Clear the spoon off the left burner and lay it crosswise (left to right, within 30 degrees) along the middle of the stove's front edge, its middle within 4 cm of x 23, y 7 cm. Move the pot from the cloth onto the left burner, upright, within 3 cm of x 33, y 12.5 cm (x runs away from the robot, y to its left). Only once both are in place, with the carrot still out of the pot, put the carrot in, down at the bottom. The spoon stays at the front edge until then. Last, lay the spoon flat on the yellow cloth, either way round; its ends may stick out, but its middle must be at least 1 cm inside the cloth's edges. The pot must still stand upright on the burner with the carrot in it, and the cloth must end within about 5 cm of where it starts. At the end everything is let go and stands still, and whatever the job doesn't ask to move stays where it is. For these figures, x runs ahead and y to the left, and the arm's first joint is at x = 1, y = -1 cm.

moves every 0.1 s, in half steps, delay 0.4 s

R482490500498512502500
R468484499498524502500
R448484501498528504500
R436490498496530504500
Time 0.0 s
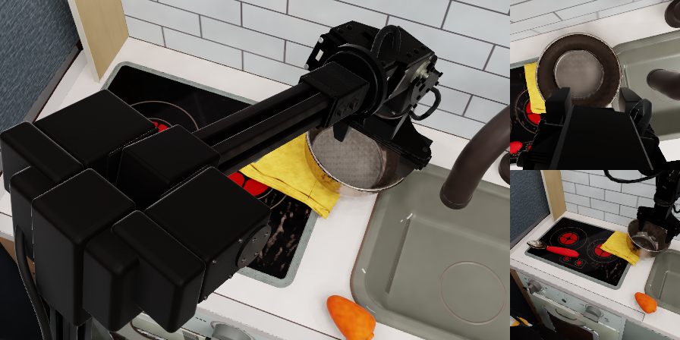C558 R527630340505598520416493555054

R434496497496532504500
R434498497496532504500
R434498497496532504500
R432500497496532504500
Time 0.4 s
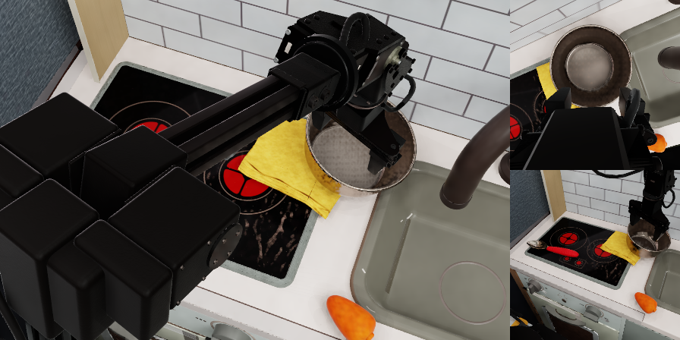C558 R520628340505598518429491570054

R432500499496530504500
R432500499496530504500
R434504497496532504500
R434506497496530504500
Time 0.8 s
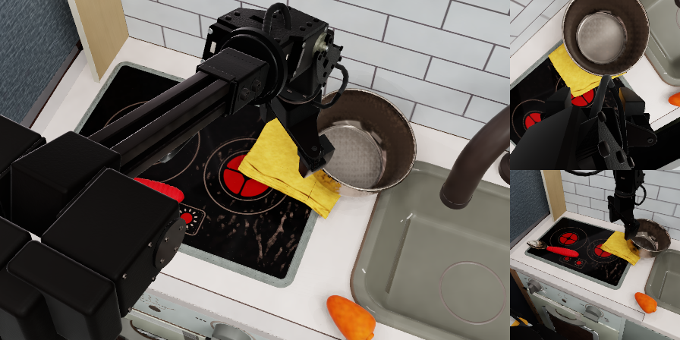C558 R506627339505599513451491587054

R434512497496530504500
R436518498496532504500
R438524498494530503495
R442526498496530504495
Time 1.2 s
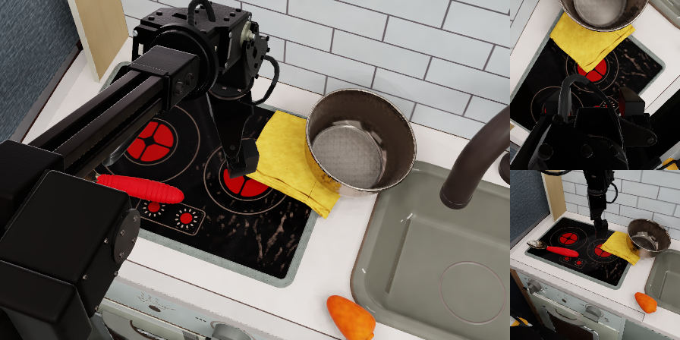C558 R492627339504600508475493596054

R466520499498516504500
R472520499498512504495
R472524499496520502500
R468526499496518502500
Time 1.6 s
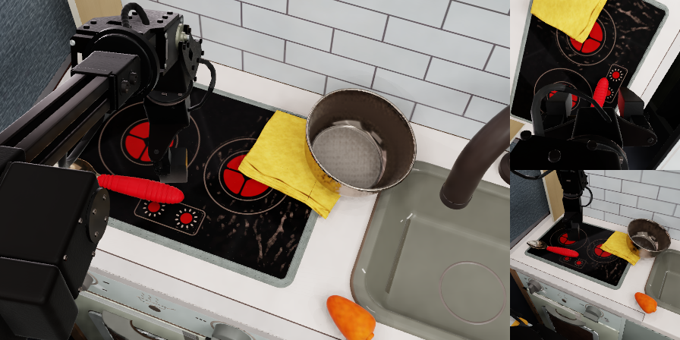C558 R479630338502600504500496600051

R474520499498512502500
R486520499498508502500
R492522499500506502500
R492522499500506502500
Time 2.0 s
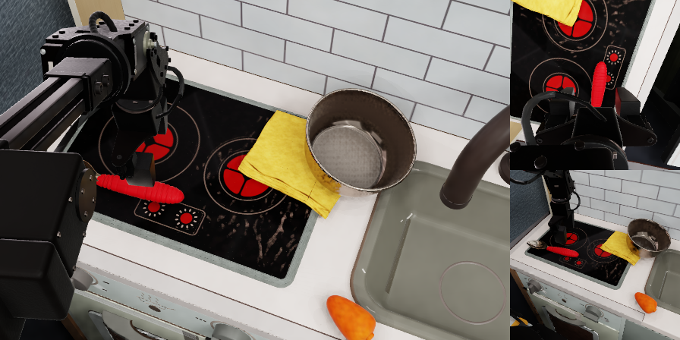C558 R472633338502600502512498599046

R494520499498506502500
R494518501500506500500
R494520501500506500500
R496516500
